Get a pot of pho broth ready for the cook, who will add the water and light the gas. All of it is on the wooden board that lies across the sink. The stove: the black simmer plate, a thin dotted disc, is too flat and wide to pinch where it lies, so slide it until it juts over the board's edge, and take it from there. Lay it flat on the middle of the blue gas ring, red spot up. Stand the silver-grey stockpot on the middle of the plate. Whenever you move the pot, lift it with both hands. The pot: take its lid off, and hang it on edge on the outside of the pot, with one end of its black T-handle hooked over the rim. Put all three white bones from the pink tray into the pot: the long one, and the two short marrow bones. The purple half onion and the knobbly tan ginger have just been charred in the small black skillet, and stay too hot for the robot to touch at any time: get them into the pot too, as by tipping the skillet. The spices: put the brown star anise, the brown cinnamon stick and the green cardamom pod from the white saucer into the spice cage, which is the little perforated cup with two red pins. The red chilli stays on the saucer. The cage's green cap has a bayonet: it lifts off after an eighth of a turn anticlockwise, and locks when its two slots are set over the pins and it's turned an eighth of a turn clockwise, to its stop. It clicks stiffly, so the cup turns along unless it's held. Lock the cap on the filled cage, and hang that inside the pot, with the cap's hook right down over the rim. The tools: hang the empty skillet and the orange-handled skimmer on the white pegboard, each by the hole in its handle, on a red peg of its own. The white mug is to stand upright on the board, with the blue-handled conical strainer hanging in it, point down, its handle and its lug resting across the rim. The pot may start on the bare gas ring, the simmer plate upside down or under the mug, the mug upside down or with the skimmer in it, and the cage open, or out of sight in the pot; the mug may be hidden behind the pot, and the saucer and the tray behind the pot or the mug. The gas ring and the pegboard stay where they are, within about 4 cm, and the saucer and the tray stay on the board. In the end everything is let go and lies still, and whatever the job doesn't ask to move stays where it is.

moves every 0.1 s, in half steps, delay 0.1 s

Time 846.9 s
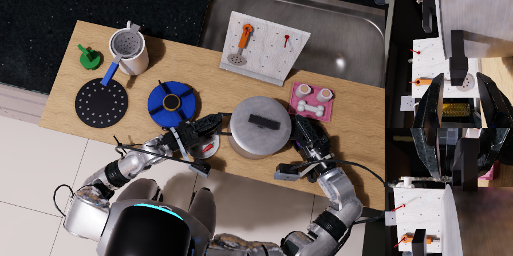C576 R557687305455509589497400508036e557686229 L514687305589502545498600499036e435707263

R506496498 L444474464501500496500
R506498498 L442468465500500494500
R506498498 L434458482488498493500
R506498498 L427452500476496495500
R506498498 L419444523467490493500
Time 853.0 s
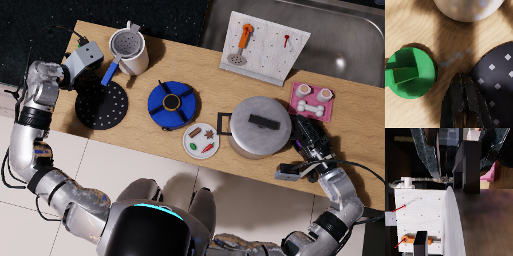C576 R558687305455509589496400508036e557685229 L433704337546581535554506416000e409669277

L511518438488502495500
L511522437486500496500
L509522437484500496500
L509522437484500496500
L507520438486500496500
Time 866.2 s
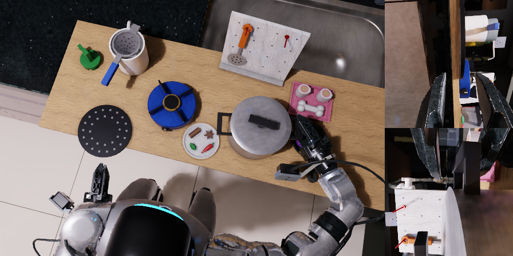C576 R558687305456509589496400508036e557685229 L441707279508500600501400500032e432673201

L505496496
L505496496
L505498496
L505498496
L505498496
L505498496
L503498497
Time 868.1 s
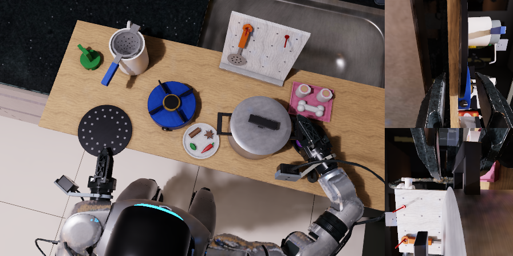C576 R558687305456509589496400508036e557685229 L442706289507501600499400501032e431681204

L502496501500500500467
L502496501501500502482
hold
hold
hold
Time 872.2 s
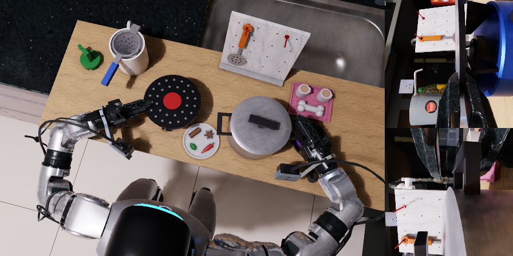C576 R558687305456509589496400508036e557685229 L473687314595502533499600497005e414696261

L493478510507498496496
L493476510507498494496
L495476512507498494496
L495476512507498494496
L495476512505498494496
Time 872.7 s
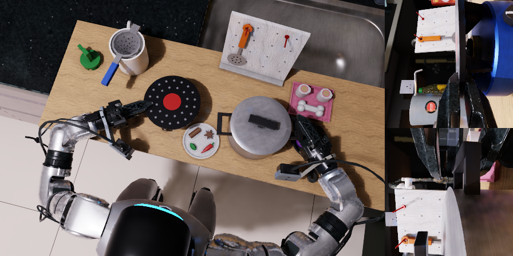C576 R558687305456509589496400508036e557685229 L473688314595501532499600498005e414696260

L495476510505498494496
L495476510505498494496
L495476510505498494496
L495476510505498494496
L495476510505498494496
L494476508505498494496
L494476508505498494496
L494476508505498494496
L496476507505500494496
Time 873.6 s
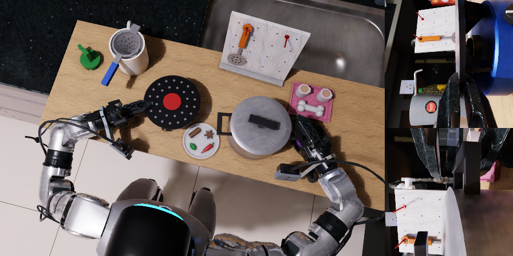C576 R558687305456509589496400508036e557685229 L472688314595502532499600498005e414696261

L496478507505500494496
L496478507505498494496
L498480507505498494496
L497478505507500494496
L497480505505500494496
L497480505505500494496
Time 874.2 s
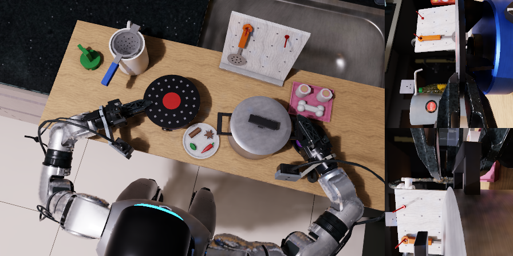C576 R558687305456509589496400508036e557685229 L472688315595502532499600498005e414696261

L498478507505498494496
L498478507505498494496
L498478507505498494496
L497478505505500494496
L497478505505500494496
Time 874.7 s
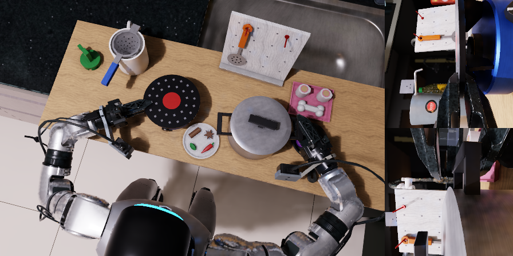C576 R558687305456509589496400508036e557685229 L472688315595502533499600498005e414696261

L495488506505500494496
L496496507505500496496
L496494507505498496496
L496492507
L496490507
L496490507
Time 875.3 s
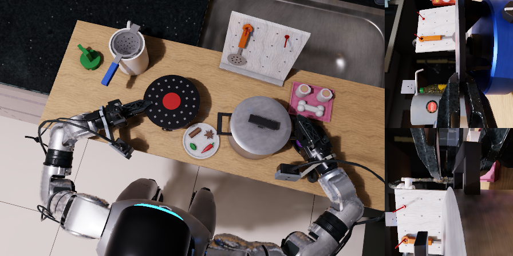C576 R558687305456509589496400508036e557685229 L472688315595500532500600499005e415697261

L496490507
L496490507
L496490507
L495490506
L499490504
L499490502
L501492502
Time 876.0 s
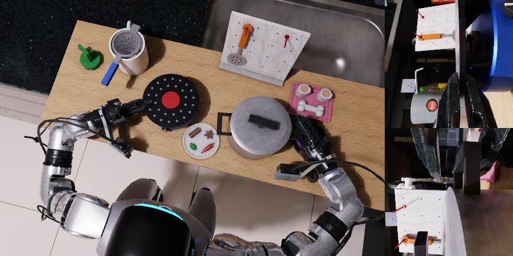C576 R558687305456509589496400508036e557685229 L472688315594501533499600499005e415697261

L500490500
L500492500
L500492500
L500490500
L500492500
L500492500
L500492500
L500492500
L500492500
L500492500
L500492500
L502494499
L502494499
L500496500
L502496499
L502496499
L502496499
L500496500
L500496500
L500504500501500502496
L500514500498500507496
L500514500498500507522
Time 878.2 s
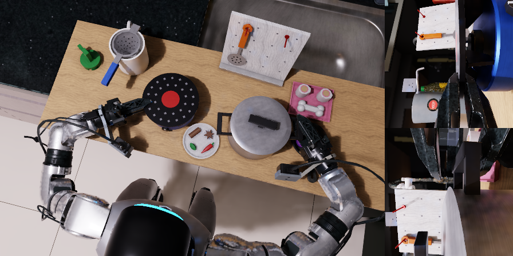C576 R558687305456509589496400508036e557685229 L472688315594501533499600500005e415697261

L500510500499500504522
L500508500499500504515
L500510500
L499510498
L499510498
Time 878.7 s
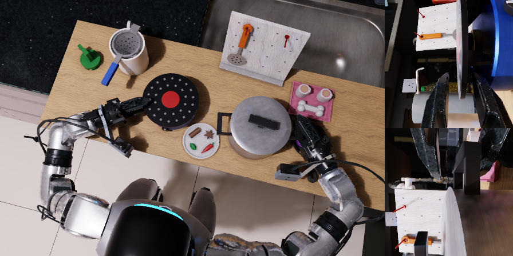C576 R558687305456509589496400508036e557685229 L472688316594501533499600500025e414696261

L500510500
L479510492
L456510484
L438508478
L435502475
L455482461500510500500
L477464448500518500500
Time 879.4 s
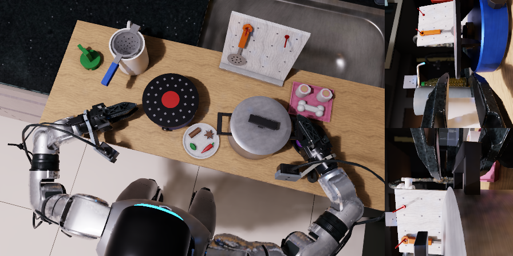C576 R558687305456509589496400508036e557685229 L461688311594502533498600500025e410693257

L529452435501524496506
L570452426501526489506
L604472428499520488507
L616490433497512488500
L625516449495500497500
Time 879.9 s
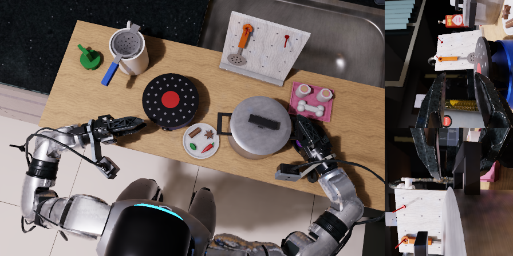C576 R558687305456509589496400508036e557685229 L475678297598492517508600502034e411694254

L629536463496490507500
L620546484496486514500
L608548498495484518500
L585542507497488520500
L568534505497492518500
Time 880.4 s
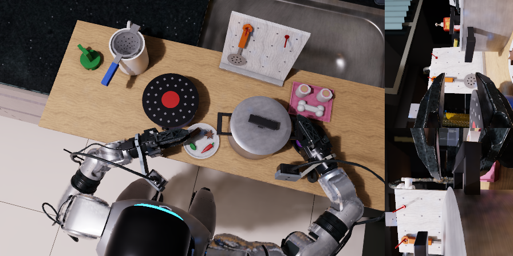C576 R558687305456509589496400508036e557685229 L499683294596496526504600501034e424705253

L540524501498498513500
L520520496496500507500
L507516494498500507500
L505512494
L504510493
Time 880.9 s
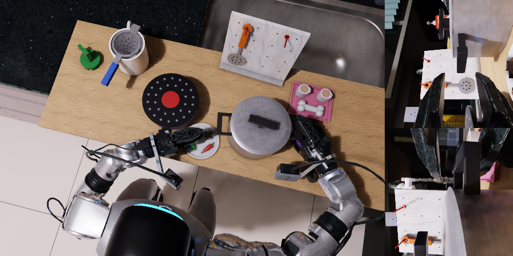C576 R558687305456509589496400508036e557685229 L503685295596500528500600501034e429707255

L506510492
L506510492
L505508490
L504508491
L504508493
L504508493
L504508493
L504508493
L504508493
L504508493
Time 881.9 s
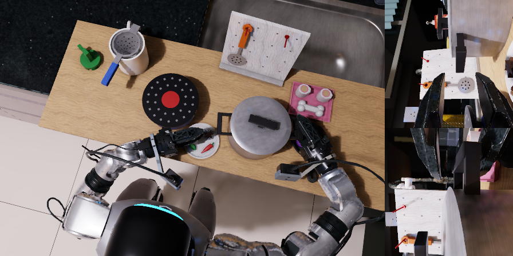C576 R558687305456509589496400508036e557685229 L504685295596501528499600500034e429707255

L503506495
L501502496
hold
hold
hold
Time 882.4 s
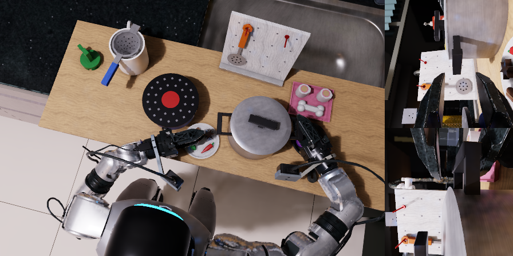C576 R558687305456509589496400508036e557685229 L504686295596502528498600500034e430707255

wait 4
R504502501500502500500 L512498505499502498500
R509502502498506501500 L524496510
R509502502 L531496512498502499500
R504500501 L533502513498502499500
R502494501502500501463 L532504511
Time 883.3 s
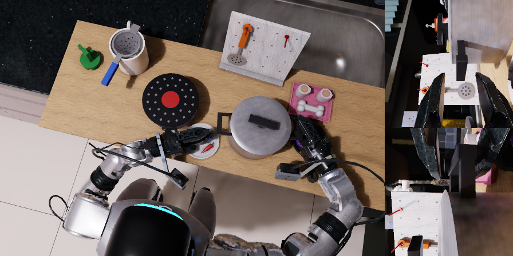C576 R559688305458510590496401510036e557685229 L508685296597500526500600500034e433708258

R502494499502500501463 L532504511
R502496499502500501478 L530502510
R501506498496500499487 L528502511
R501506498496500499487 L519502507
R499506498498500499487 L510502505
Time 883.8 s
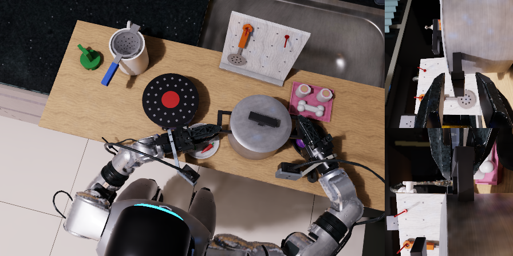C576 R559686306458508590498400507014e557685229 L514685297597500526500600499034e437708261

R500506500 L503500503500500500466
R502506499 L502498501500500500466
R502508499 L502500501501500502480
R502508499 L501504502501500502486
R502508499 L501504502501500502486
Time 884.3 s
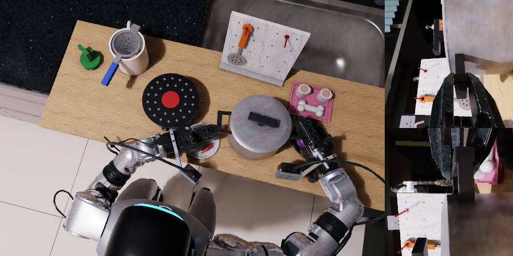C576 R559686306458507590498400507014e557685229 L515685298597499526501600499014e438708261

R502508499 L501504502501500502486
R500508500 L501504502
R502508499 L501504502
R502508499 L501504502
R500508500
R502508499
R502508499
R500508500
R500508500
R500508500
R500508500
R499508498
R499508498
R499508498
R500508500
R500508500
R500508500
R500508500
R500508500
R500508500
R500508500
R500508500
R500508500
R500508500
R500508500
R500508500
R500470500502500499490 L502468499501500498490
R498432501509500502490 L503436497502502493490
R496410501509498504490 L499416496504502493490
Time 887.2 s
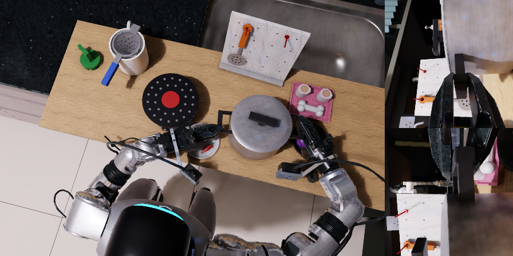C576 R560684305459510591497400509014e557684228 L515683298597502526498600499015e440708263

R494400500512498505490 L496404495505502488490
R488404501510496505490 L491408496503500489490
R482408503508496506490 L483412499502498491490
R460420514508494506490 L461422503502496491490
R441430519507492504490 L444432508502496491490
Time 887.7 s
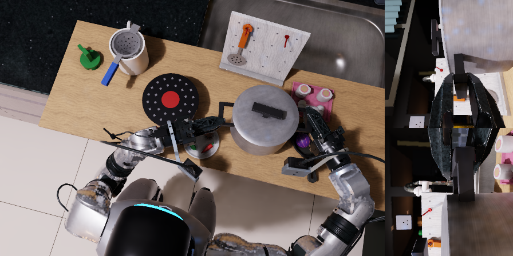C576 R558670306458508590497400508014e559678228 L514669298596501526499600500015e443705270

R423454529507490504490 L427454513502494491490
R415466531507490504490 L419466515504494491490
R411476532507490504490 L415478516504492493490
R410480534507490502490 L416478518506492492490
R410480534509490502490 L416478518506492492490
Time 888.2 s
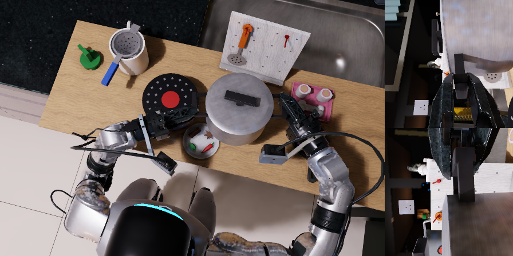C576 R542665313452509587497400509014e559677230 L498664302595501532500600498015e435703271

R412480534509492502490 L416480518504492493490
R412484534508492500490 L416480518504492493490
R412482534508492500490 L416482518504492493490e462492478
R412482534508490500490 L415482516504494493490e467492478
R412484534506490500490 L415482516504494493490
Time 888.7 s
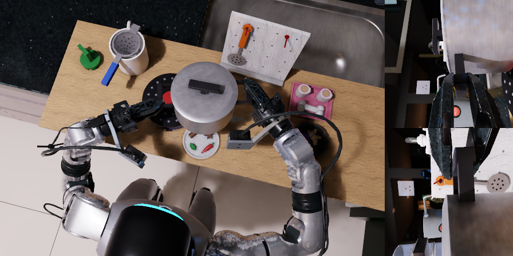C576 R521665321446508584497400508014e556680241 L478664308592500540501600498015e423701265

R414486533506492500490 L415480516506494492490
R413484531506492500490 L417482516506492492490
R436494525508494500490 L438490510506496492490
R457502517508496500490 L460500505506498492490
R479498508508498500490 L481498499507500494490
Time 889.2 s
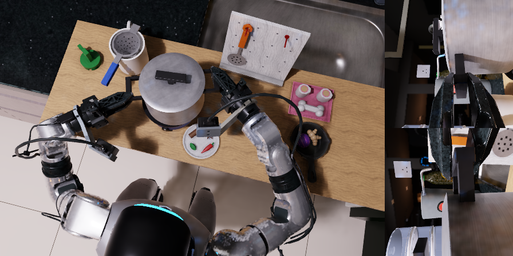C576 R506667327441508580497400508014e552682252 L463666312590500544501600497014e418700262

R488488503508500500490 L491488496508500493490
R494482502508500500490 L496482495508502493490
R496480499508500500490 L496482495507502494490
R496482499508498500490 L496482495507502494490
R496480499508498500490 L498480494507502494490
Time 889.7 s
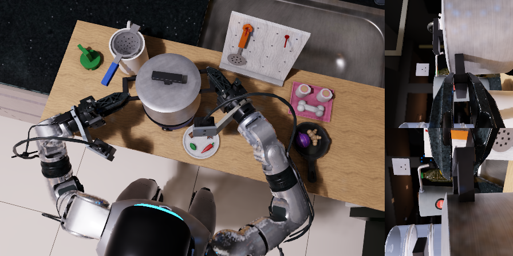C576 R505668328441508580496400508014e551683252 L462667312590500544501600498014e418700261

R496480501508500500490 L498480494507502494490
R496480501508500500490 L498480494507502494490
R496480501506500500490 L498480494507502494490
R496480501506500500490 L498480494507502494490
R496482501506500500490 L498482494507500494490
R496482501508500500490 L499484496507500494490
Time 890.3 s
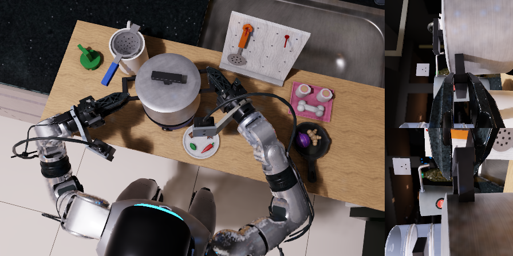C576 R504667327441508580497400507014e551683252 L462666312590500544501600498014e418700261

R498484501506500500490 L499488496505500494490
R498484501506500500490 L499490498503502495490
R498484501 L499490498503502495490
R498486501 L499490498503502495490
R499486502 L499490498
